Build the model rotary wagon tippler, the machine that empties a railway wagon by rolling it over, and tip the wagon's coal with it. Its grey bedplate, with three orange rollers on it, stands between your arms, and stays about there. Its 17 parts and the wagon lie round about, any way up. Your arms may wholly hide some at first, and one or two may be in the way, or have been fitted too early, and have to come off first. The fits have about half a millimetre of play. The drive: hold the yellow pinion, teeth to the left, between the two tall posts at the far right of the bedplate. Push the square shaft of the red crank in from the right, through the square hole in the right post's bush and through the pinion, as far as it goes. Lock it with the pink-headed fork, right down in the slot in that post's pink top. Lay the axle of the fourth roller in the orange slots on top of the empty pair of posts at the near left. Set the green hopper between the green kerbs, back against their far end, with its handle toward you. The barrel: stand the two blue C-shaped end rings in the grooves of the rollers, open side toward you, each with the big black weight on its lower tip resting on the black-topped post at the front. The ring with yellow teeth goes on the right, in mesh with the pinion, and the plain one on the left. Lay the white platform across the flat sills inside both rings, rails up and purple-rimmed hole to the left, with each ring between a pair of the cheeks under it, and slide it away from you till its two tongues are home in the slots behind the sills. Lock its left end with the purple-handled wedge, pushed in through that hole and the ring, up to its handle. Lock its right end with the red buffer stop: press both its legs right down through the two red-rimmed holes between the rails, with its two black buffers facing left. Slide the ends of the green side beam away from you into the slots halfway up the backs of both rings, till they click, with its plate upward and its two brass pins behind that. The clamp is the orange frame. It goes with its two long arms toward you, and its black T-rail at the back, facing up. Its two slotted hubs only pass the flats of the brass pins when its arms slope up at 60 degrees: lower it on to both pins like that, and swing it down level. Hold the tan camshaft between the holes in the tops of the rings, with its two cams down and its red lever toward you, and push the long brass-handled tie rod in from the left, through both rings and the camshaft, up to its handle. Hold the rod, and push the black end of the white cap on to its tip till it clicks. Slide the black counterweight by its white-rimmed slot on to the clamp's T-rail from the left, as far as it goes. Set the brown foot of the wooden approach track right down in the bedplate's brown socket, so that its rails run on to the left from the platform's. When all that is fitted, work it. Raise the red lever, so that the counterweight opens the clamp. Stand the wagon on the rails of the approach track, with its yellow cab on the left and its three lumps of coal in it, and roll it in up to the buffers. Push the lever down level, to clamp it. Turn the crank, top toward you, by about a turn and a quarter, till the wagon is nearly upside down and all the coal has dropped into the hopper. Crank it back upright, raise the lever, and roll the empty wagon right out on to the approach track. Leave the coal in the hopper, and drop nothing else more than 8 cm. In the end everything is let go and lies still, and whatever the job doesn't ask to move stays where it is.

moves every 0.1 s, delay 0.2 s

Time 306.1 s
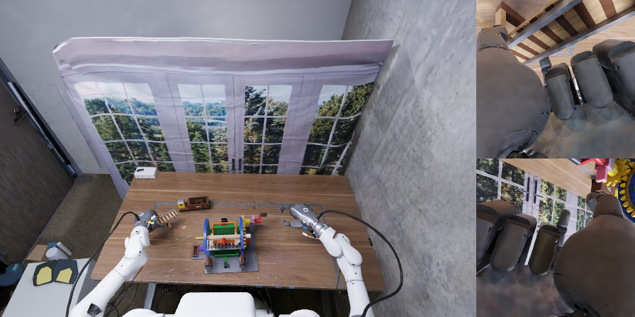C545 R554770416452581532505539408029e602751289 L396798423519597513437502578047e372740294

L526494480502514499490
L524494482502513500490
L524495482501513500490
L528494481501514500490e498496485
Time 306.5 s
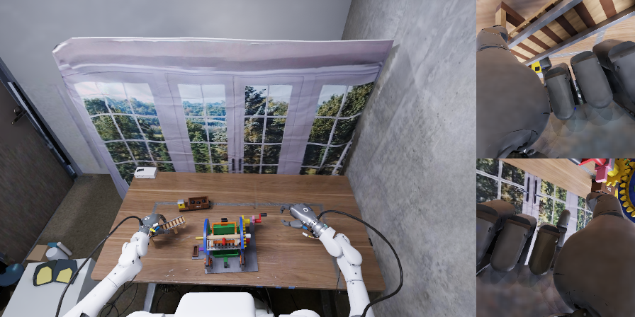C545 R554770416452581532505539408029e602751289 L406797414523597511452501588047e369735287

L525494483501512500490e500501486
L525495482501513499490
L527494480502515499490
L523496482502512500490
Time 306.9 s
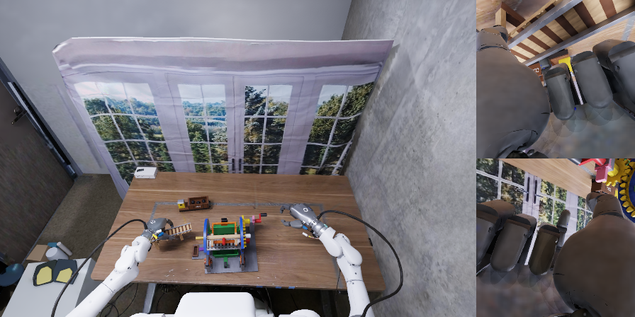C545 R554770416452581532505539408029e602751289 L416796407524597507469501595047e369733281

L522495483502511500490
L524494484501512499490e501503493
L522495485501512499490e502505494
L515496490501508500490
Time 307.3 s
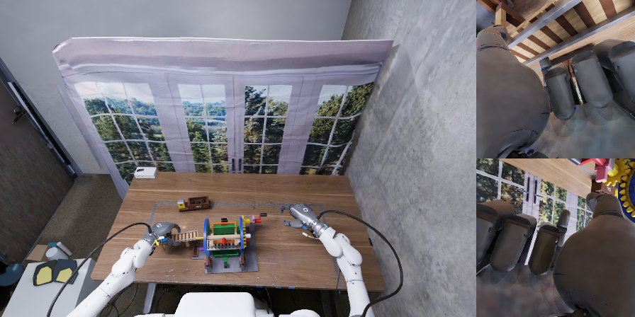C545 R554770416452581532505539408029e602751289 L425796399526596503486501599047e368731278

L509502496501504500490
L507507499
L506509500
L505506502e504509500
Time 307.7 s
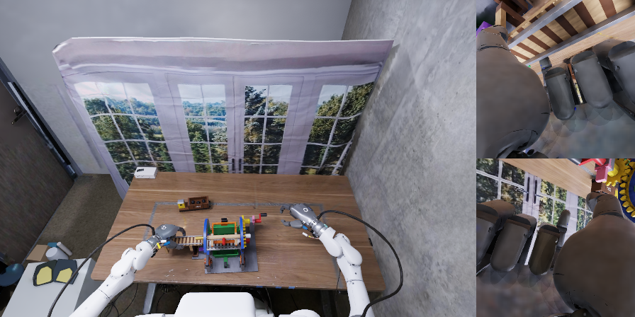C545 R554770416452581532505539408029e602751289 L430796395527596501494501600047e369732277

L505504502e504509499
L505504501
L505504501
L505504501
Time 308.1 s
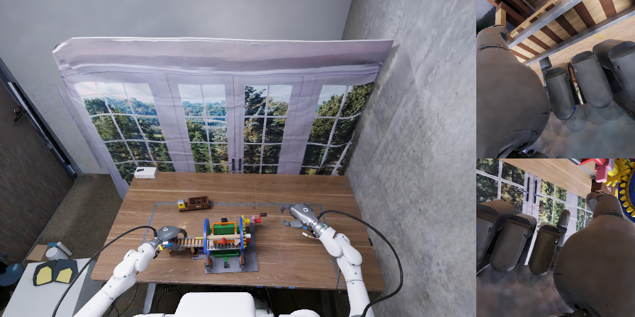C545 R554770416452581532505539408029e602751289 L431800395527596501495501600047e370735277

L504501502
L503499502
L503497502
L503496502
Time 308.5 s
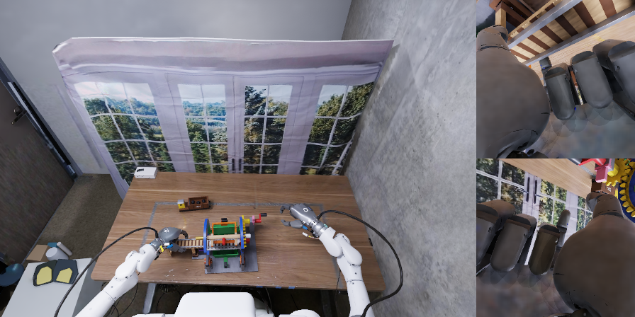C545 R554770416452581532505539408029e602751289 L431802395527596500495501600047e370736278

L502496502
L502496502
L502497501
L502498501
L501498501
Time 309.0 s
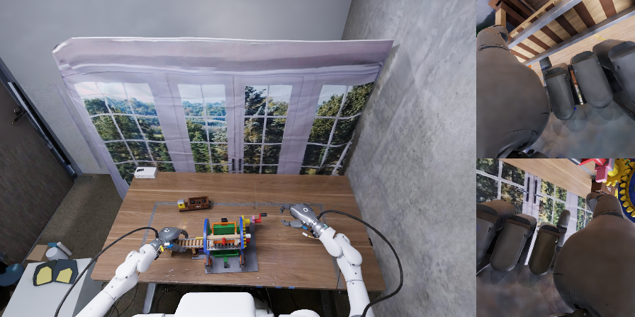C545 R554770416452581532505539408029e602751289 L432802395527596501495501600047e370736278

hold
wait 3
L501503500499499501490
L501505500498498501490
L501507499
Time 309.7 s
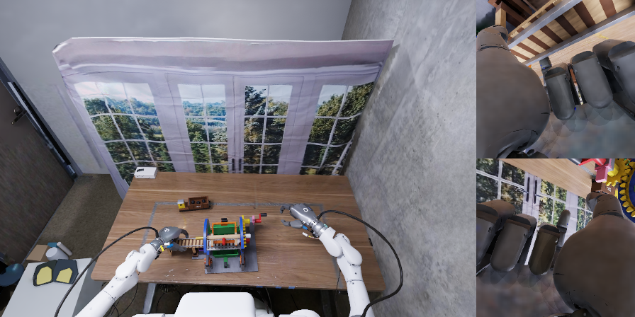C545 R554770416452581532505539408029e602751289 L432802396527596501495500600047e370736278

L501508498
L499509499
L499509500
L499506500
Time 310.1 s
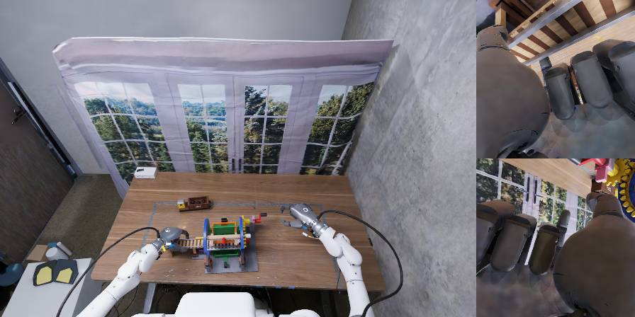C545 R554770416452581532505539408029e602751289 L433804396526597500494501600047e371737278

L498505500
L498505499
L498505499
L498505499
L498505499
L498505499
L498505499
L498505499
L498505499
L498505499
L498505499
L498505499
L498504499
L498502499
L497503499
L496503499
L498502499
L499502500
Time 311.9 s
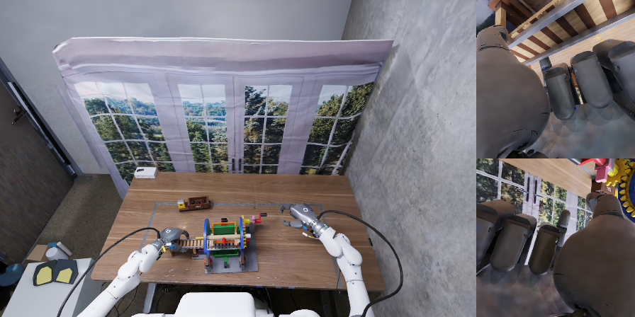C545 R554770416452581532505539408029e602751289 L433804396526596500494501600047e371737279

L500502500
L501502499
L500502499
L498502499
L498503500
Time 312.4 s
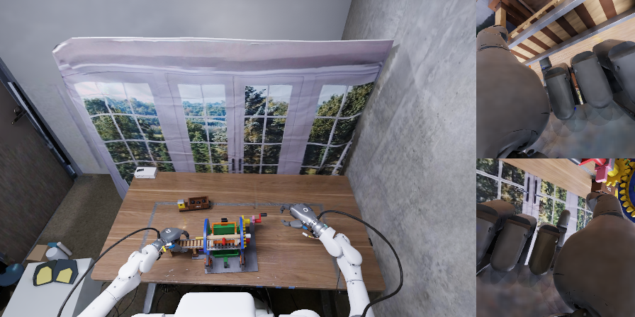C545 R554770416452581532505539408029e602751289 L433804396526597500494501600047e371737279

L499504500
L499504499
L499502499
L499502499
